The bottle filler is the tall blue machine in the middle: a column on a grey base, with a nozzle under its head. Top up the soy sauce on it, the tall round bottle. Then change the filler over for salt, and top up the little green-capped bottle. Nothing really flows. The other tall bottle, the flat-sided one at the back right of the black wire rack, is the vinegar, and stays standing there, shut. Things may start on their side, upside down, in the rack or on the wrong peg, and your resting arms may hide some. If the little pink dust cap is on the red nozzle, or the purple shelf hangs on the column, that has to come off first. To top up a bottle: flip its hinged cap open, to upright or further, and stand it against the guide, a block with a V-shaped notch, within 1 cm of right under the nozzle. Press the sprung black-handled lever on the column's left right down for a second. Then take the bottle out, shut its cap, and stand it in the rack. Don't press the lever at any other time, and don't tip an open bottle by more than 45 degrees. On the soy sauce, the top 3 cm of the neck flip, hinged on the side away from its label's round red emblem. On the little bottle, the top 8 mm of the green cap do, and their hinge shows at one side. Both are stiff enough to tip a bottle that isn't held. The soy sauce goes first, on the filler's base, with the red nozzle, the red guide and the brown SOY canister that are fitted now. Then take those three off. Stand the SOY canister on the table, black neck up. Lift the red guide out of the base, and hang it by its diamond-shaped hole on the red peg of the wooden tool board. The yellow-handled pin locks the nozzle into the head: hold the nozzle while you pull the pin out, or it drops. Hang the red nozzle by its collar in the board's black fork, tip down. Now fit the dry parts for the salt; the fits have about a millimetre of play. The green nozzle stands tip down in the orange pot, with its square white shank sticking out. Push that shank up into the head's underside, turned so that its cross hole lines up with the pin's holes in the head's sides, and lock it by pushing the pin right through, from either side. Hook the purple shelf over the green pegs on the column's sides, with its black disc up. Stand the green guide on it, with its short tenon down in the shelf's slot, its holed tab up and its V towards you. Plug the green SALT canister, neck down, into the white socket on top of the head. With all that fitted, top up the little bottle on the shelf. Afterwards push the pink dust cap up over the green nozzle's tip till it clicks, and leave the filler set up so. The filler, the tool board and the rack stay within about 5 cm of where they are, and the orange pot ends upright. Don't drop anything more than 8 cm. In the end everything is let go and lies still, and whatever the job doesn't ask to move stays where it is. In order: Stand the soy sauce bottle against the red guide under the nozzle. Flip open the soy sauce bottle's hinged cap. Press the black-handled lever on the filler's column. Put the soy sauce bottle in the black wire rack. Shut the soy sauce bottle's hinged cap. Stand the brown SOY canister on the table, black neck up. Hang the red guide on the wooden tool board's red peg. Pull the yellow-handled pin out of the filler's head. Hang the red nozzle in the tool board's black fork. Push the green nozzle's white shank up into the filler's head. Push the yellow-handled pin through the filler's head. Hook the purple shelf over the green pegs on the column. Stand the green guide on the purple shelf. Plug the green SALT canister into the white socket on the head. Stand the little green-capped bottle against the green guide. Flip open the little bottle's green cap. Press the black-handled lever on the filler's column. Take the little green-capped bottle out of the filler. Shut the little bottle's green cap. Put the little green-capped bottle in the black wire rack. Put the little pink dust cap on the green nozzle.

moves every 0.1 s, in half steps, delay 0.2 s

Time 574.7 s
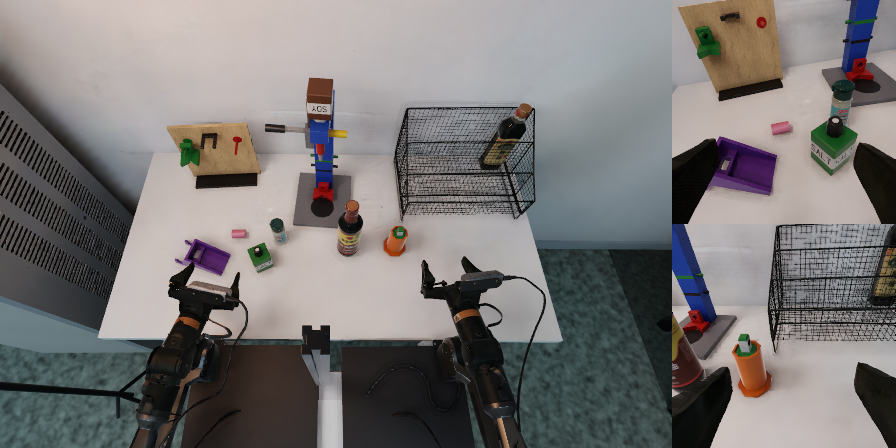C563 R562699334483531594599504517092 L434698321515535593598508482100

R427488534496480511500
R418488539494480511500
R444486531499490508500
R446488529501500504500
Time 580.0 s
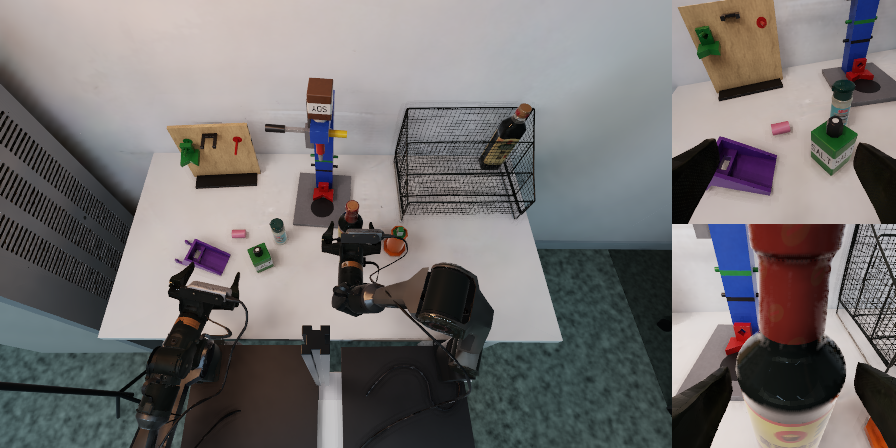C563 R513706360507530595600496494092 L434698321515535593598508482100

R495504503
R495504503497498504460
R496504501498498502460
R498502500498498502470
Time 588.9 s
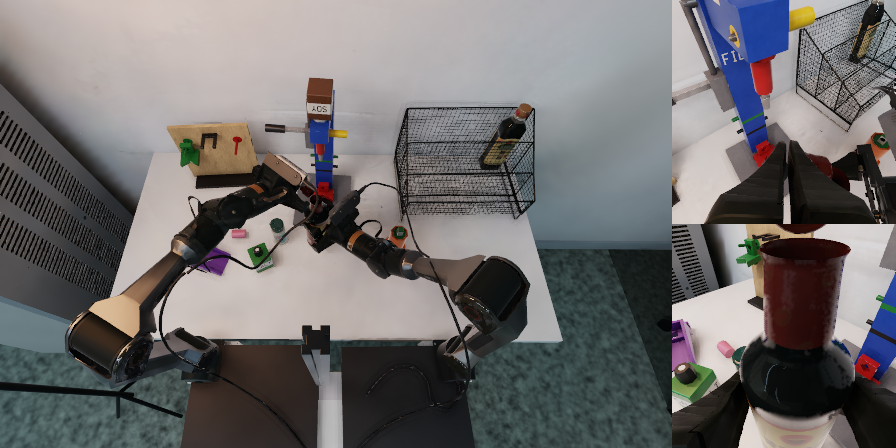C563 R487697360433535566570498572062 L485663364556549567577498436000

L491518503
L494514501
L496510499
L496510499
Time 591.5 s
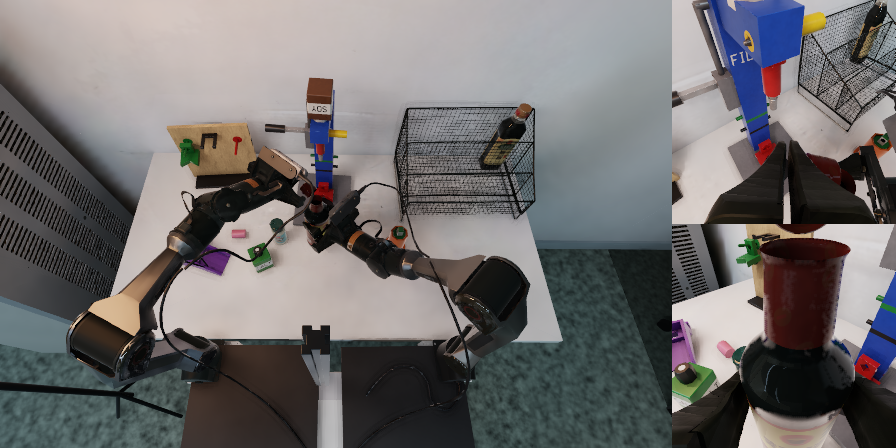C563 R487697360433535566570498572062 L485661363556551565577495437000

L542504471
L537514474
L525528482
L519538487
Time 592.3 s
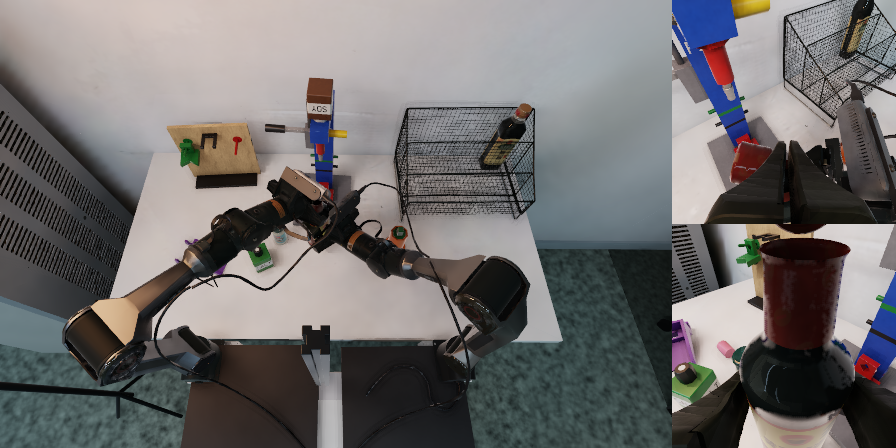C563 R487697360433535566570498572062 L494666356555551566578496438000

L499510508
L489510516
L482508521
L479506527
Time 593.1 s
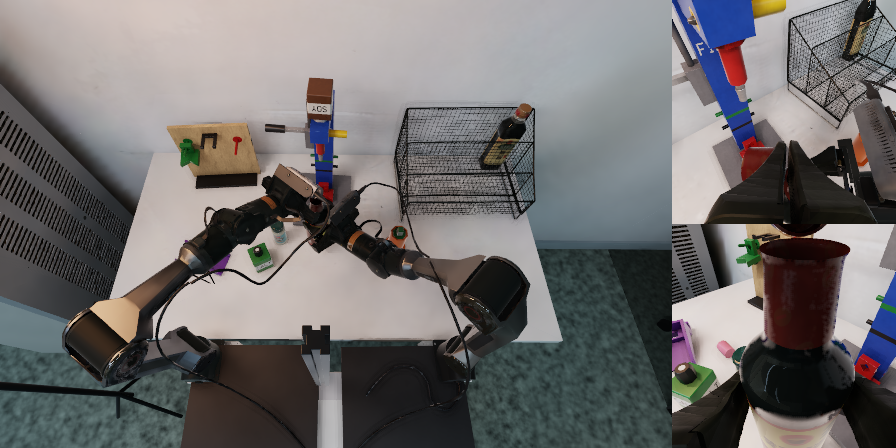C563 R487697360433535566570498572062 L490665360557549566577496437000

L496518513
L499518508
L499518506
L501518506
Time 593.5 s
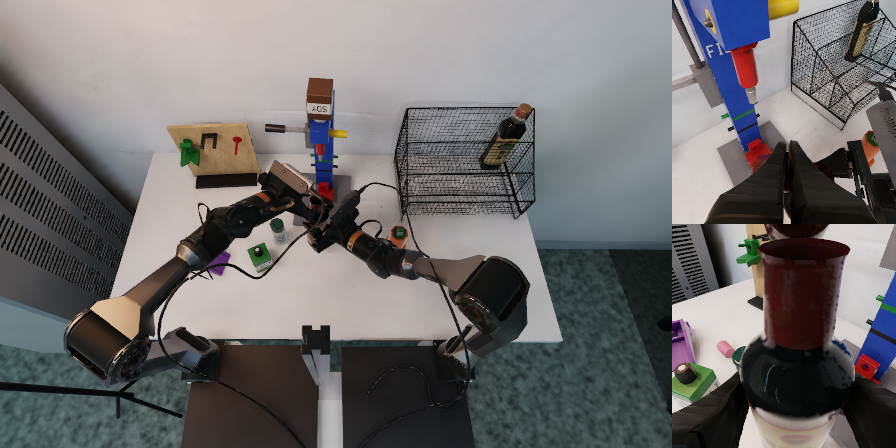C563 R487697360433535566570498572062 L489665361557548566577497436000

L509508497
L518500489
L519486487
L517474487
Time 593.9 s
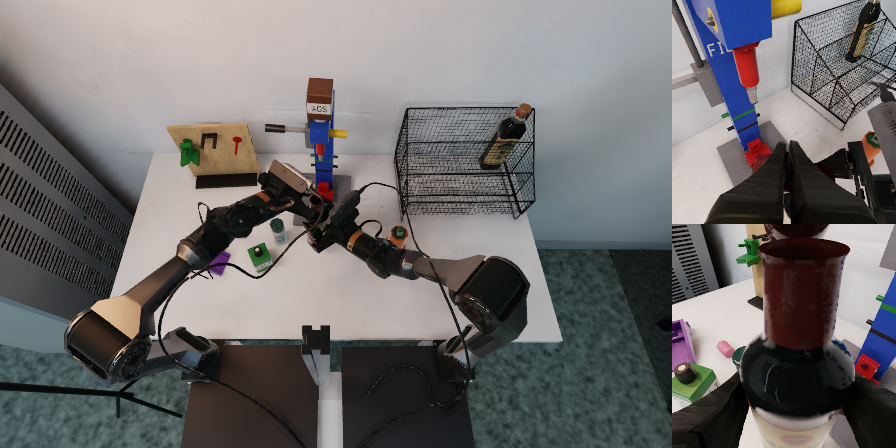C563 R487697360433535566570498572062 L489665361556549567578496437000

L512470492
L507470493
L505480495
L505488495
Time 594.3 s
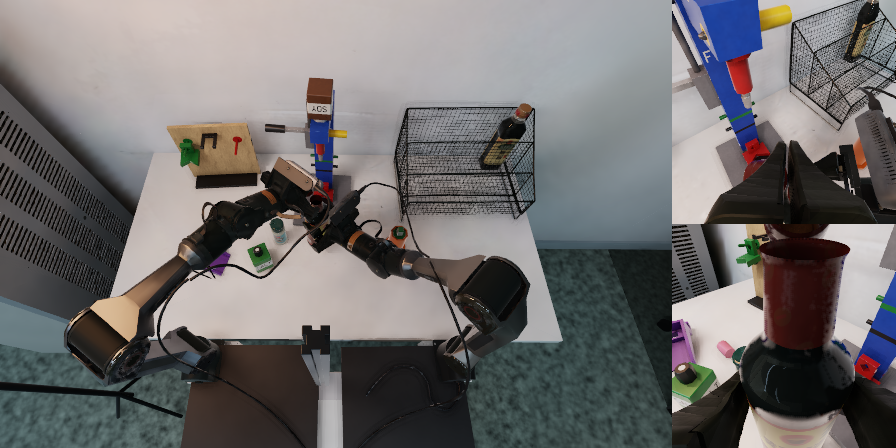C563 R487697360433535566570498572062 L491661360556550566578496438000

L505494495
L505494495
L503494494
L503494496
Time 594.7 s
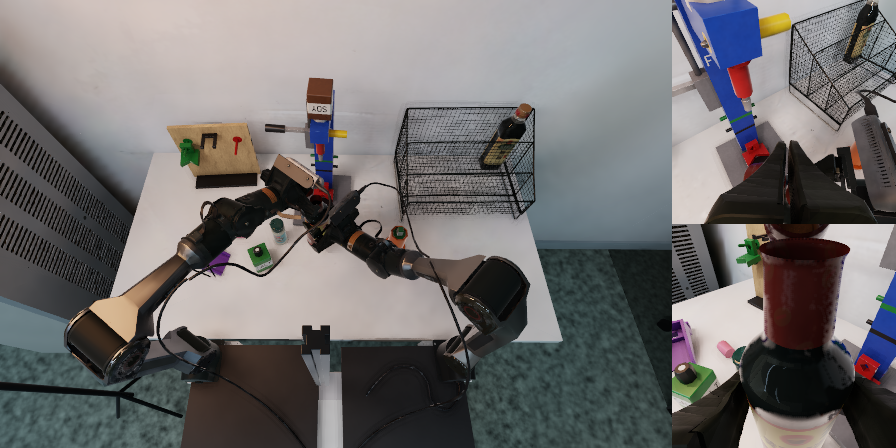C563 R487697360433535566570498572062 L491661360555551566578496438000

L503496496
L502496498
L500496498
hold
hold
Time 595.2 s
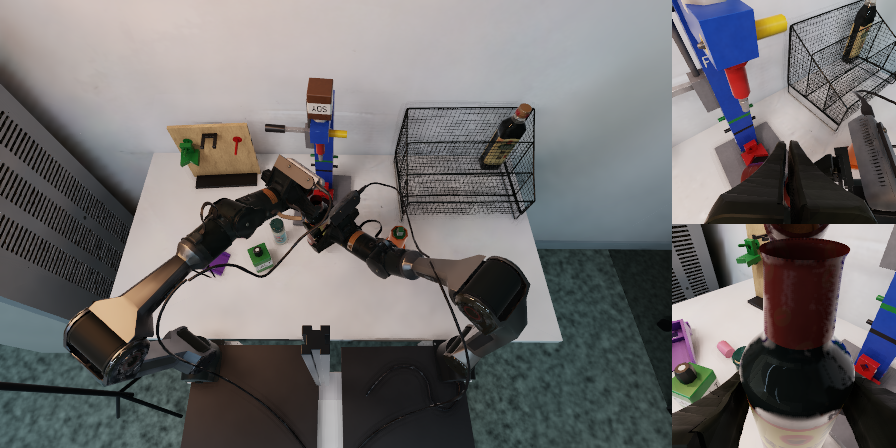C563 R487697360433535566570498572062 L491660359556550566578496437000

hold
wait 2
R501498508500494500490 L487502528504492499500
R499498516502488500490 L474502556510484500500
R499498518502488500490 L473502562513482498500
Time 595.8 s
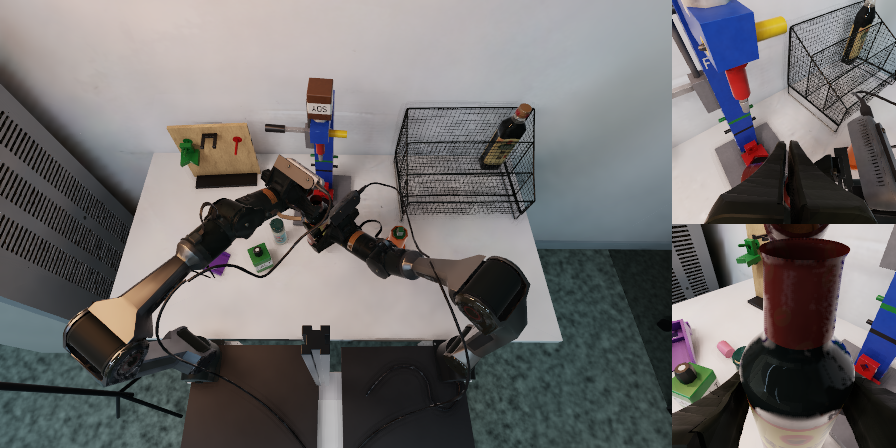C563 R487697360433535566569497572061 L491660359556550566578496437000

R496498522502486500490 L469506576513478498500
R496498524502484500490 L466510581513476496500
R497496528502482500490 L460512590515476496500
R496496522502486502490 L467508571513482498500
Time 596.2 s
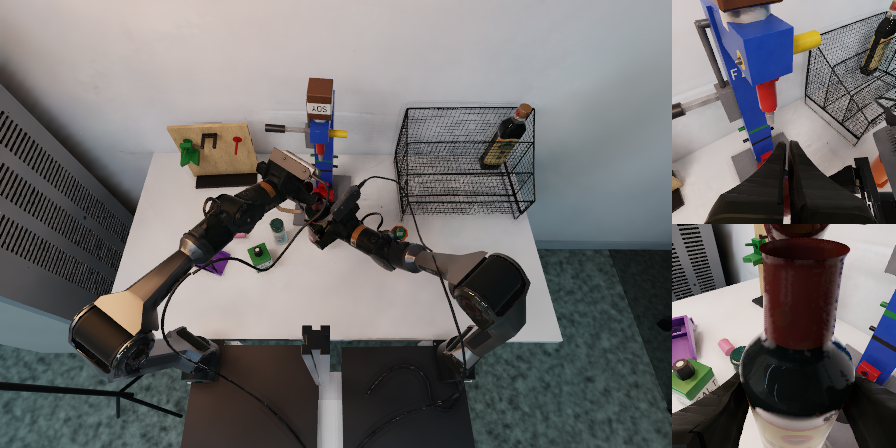C563 R487697364428534560562495578061 L486660371548544576585500447000

R497494520502484502490 L467506571513482496500
R496494522500482502490 L466506577513482494500
R499494528500480502490 L460508588516480493500
R500496522500486502490 L468508569511486494500
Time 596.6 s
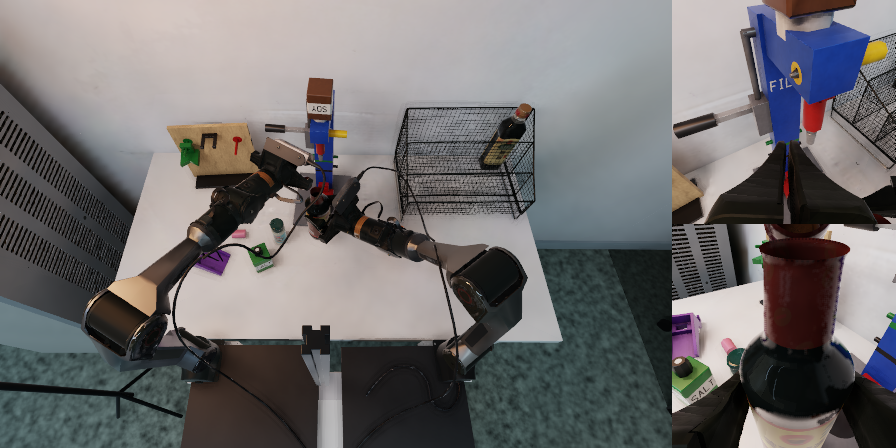C563 R486696366423534554555494583061 L481661380542539582589502454000

R502498523498484502490 L466508569511488494500
R502498525498482500490 L463508573514488492500
R505498529496480499490 L457508582514488490500
R507496530496480499490 L457508586514490488500
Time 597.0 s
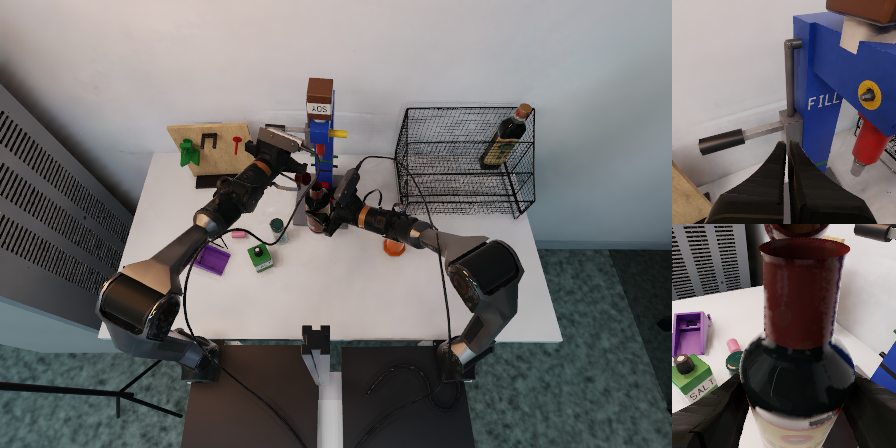C563 R486695369416533543544493590061 L475662393535531588593502462000

R507496530496478499490 L457510586516492489500
R506500525496486499490 L469508562512496490500
R508504524496490499490 L473508552512498490500
R508506524494492499490 L475508548510500488500
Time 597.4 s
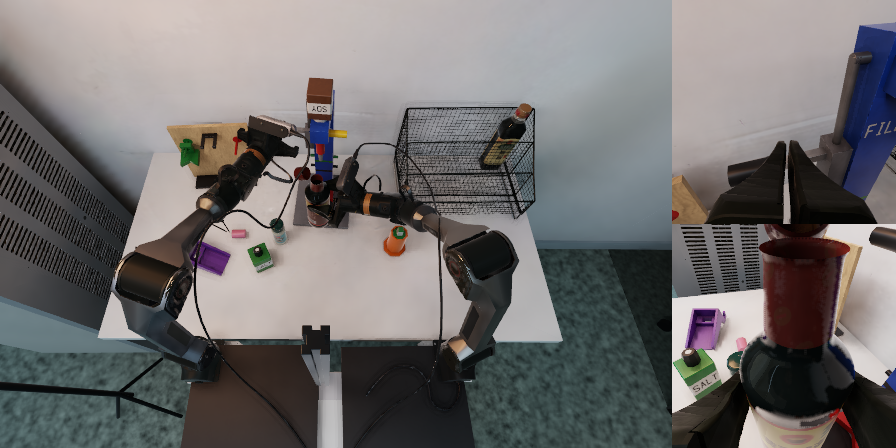C563 R485694372411533531530492595061 L469663405533522592594500467000

R508506526494494499490 L482504533508500489500
R508506526494498499490 L489504516503500492500
R508506524494504499490 L491498482494496497500
R508506522494508501490 L487494455487492502500
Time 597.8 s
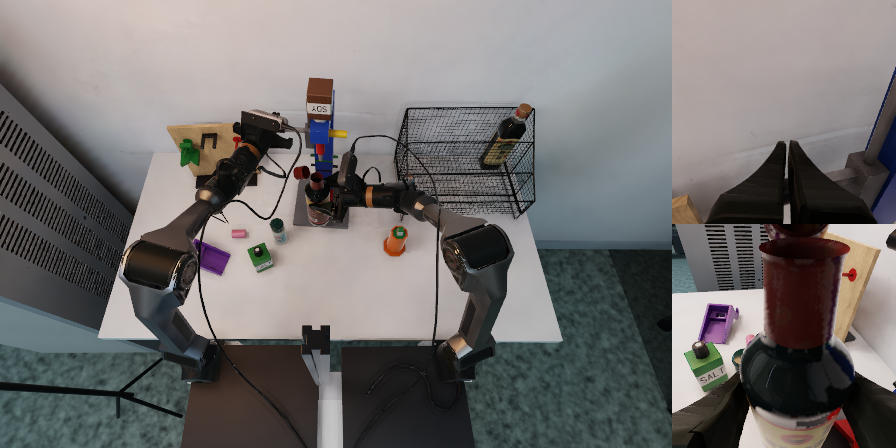C563 R485694372409533523521492597061 L466663409533518593594497467000

R508506522494510501490 L476496431481490505500
R508504524494512501490 L470500418479488506500
R508504526496512501490 L466506415477488506500
R506504523496512499490 L476512441483492505500
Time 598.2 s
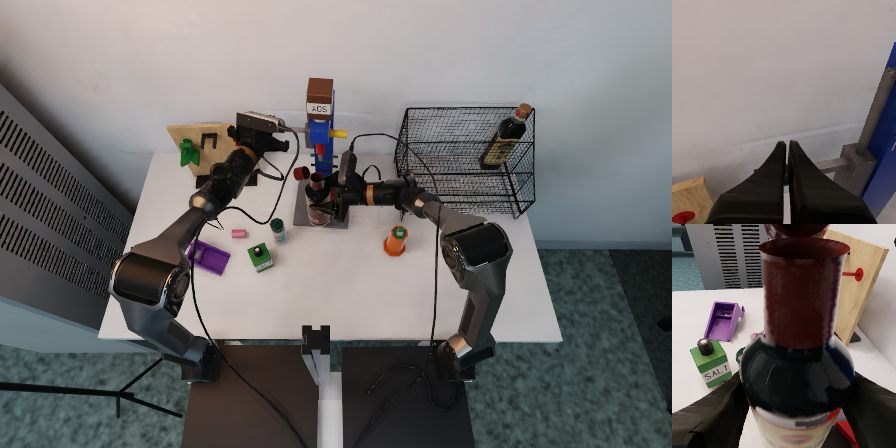C563 R485694372408534521520493598061 L462659399528526593596497472000

R505504519498510500490 L476514441483494503500
R504502515498508500490 L473514432481496503500
R503500509 L469512420477496504500
L468510417477498504500
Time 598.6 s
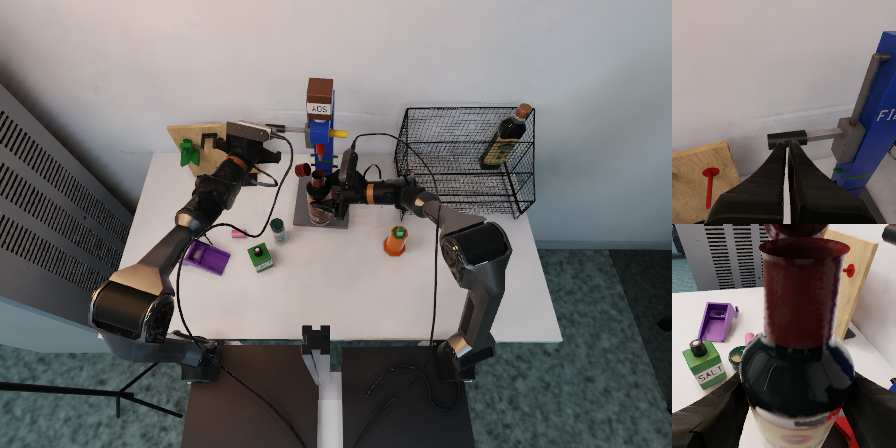C563 R486695374409534524524495597061 L459659390524533591597498475000

L470512426479500502500
L474516437482500501500
L481516460488498500500
L483516467490498500500
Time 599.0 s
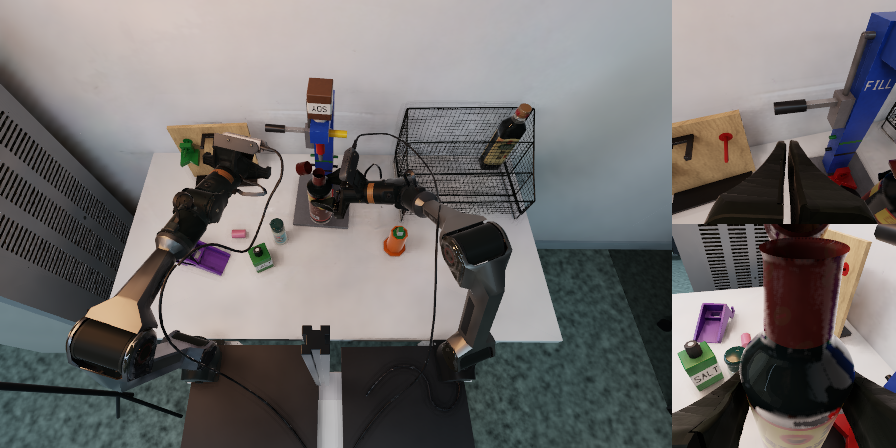C563 R486695375409534525525495597061 L455658377524542588597497475000

L485514471490498500500
L483514471490500500500
L484512473490500500500
L488514478492500501500
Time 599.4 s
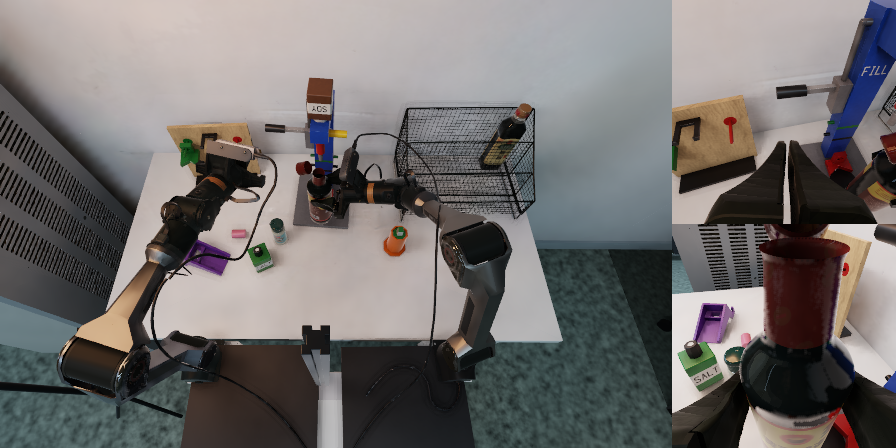C563 R486695375409534525525495597061 L453658373523545586597497475000

L489514480492500499500
L489514482494498499500
L489512482494500499500
L491512484494498499500
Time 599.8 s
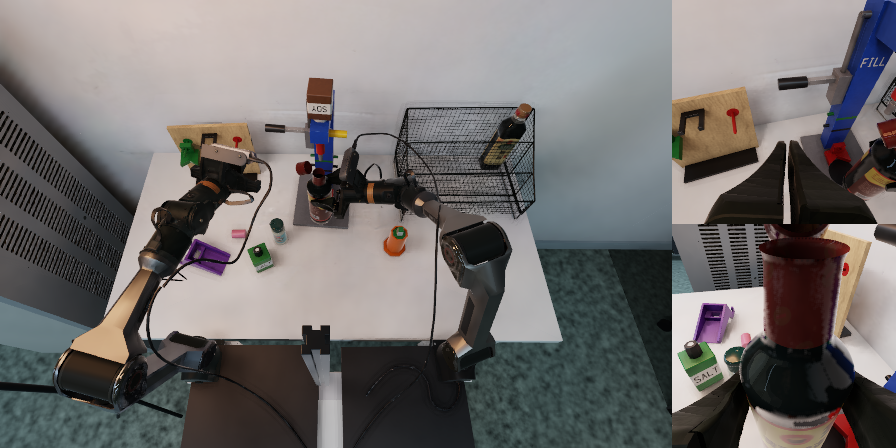C563 R486695375409534525525495597061 L451658369524547585597497475000

L492512488494498501500
L495514493
L496514497
L496512499
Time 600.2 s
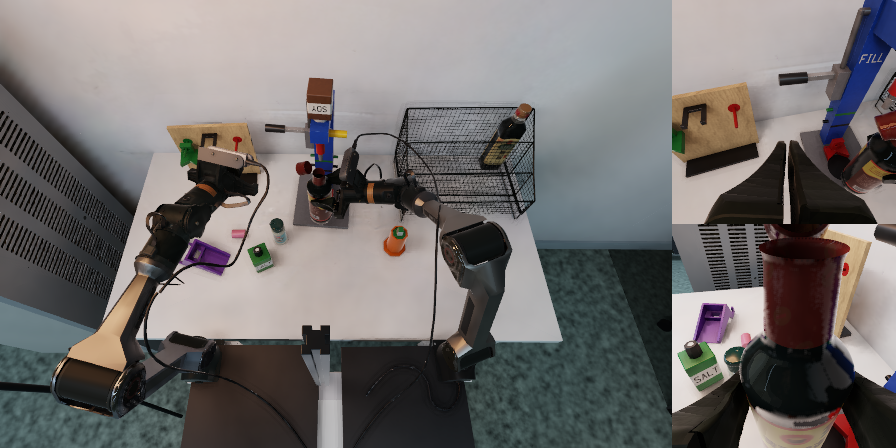C563 R486695375409534525525495597061 L451658368524548584597496475000

L496512499
L496512499
L498510500
L498508500
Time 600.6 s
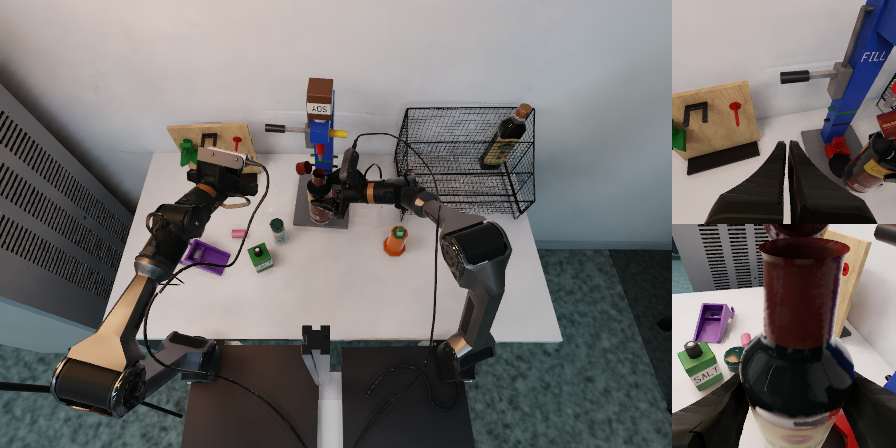C563 R486695375409534525525495597061 L451658368523549584597496476000

L500504500
hold
hold
hold
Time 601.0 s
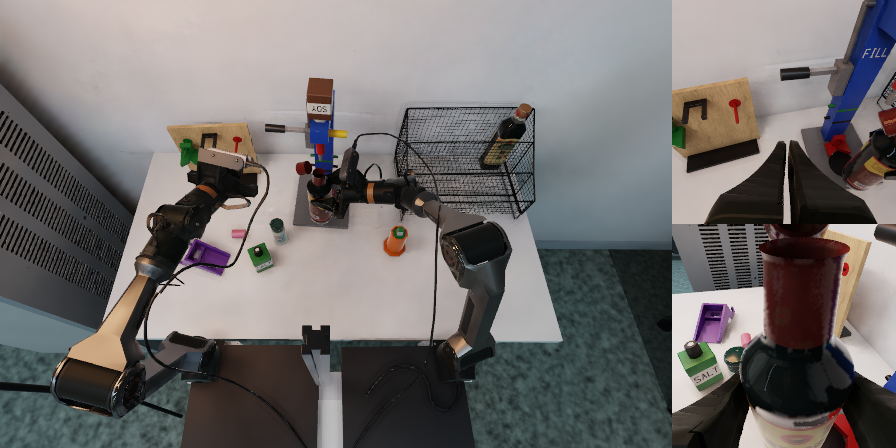C563 R486695375409534525525495597061 L450659367523549584597496476000

R500508512
R501514527498500502490
R501522539
R505526543495500503490
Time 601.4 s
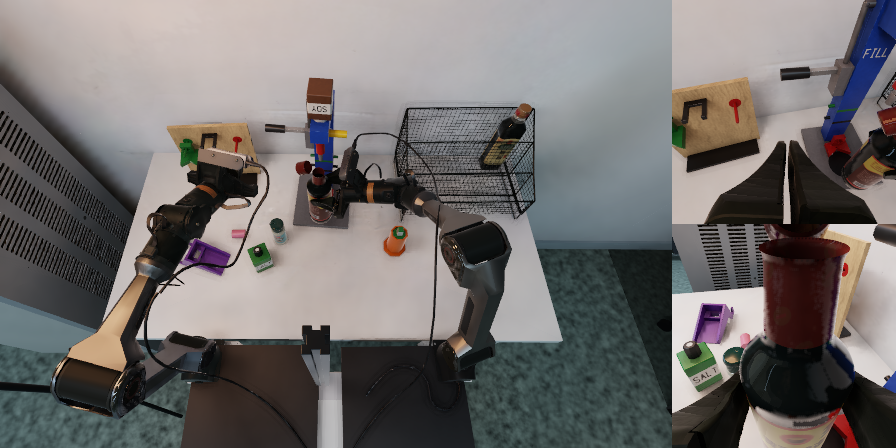C563 R486695377409534525525495597061 L450659367523549584597496476000

R507520544
R505510539
R503502527
R503502519
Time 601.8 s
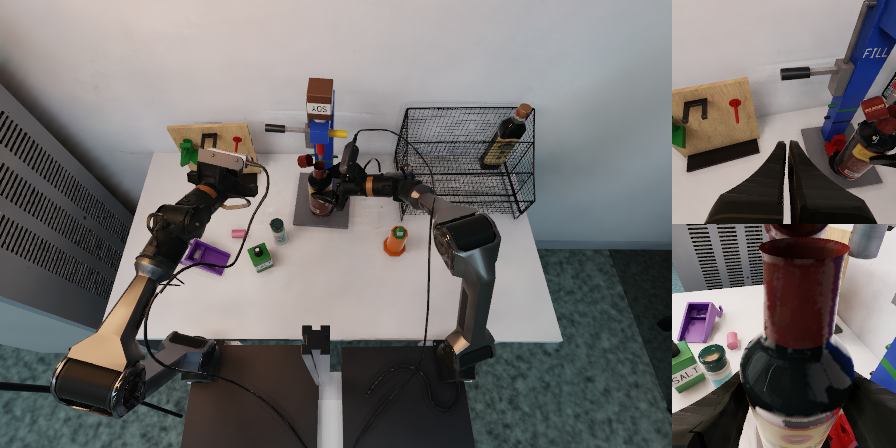C563 R487699385409534525526497597061 L450659367523549584597496476000

R502508514
R501514508
R501518504
R502518500
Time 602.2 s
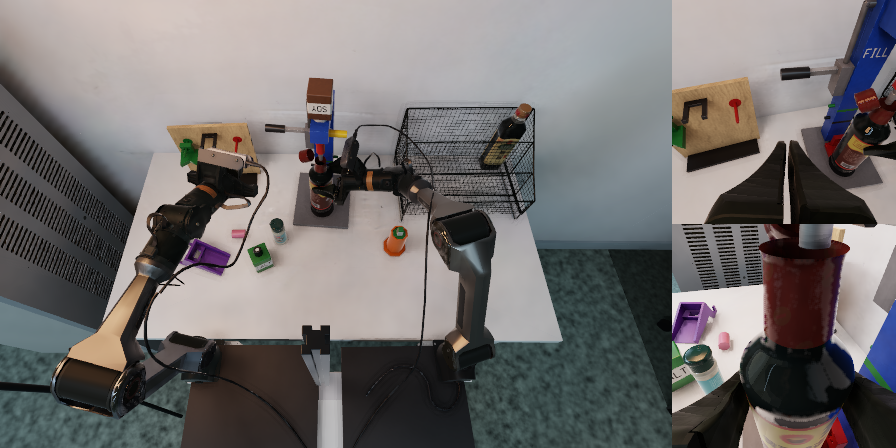C563 R487700388409533525525497597061 L450659367523549584597496476000

R502516500
R502514502
R502510502
R502506500
